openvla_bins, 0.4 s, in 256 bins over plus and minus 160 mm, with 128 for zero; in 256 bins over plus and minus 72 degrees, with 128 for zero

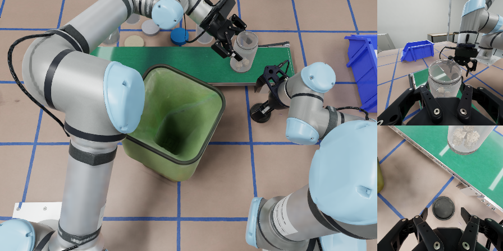R 254 -58 989, -18 19 96, 76 -60 26, 87. L 183 -242 937, 77 58 28, -49 80 -34, 75. Camera 926, 3 -38 -93

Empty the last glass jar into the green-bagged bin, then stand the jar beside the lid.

96 90 66 139 120 131 255 128 128 128 128 128 128 100
